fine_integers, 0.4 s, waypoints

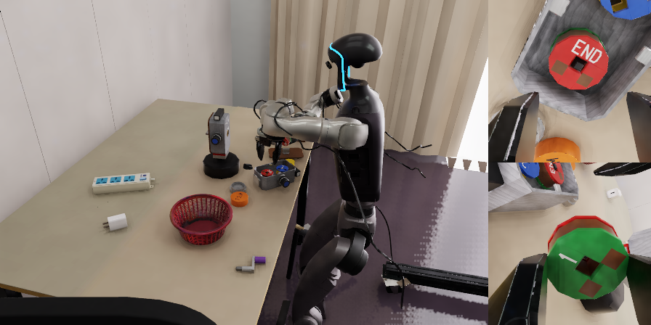R 240 -128 95, 26 93 -27, 51 11 85, 39. L 256 36 91, 1 2 -100, -98 19 0, 46. Camera -97 1120 756, 32 -80 -51, -93 -37 0
24032,-12763,9475,-8915,-22417,-18167,3902,25635,3644,9076,-19861,24115,191,4592

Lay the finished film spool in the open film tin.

24019,-12746,9479,-8903,-22426,-18153,0,25791,3741,4554,-19856,24130,193,4518
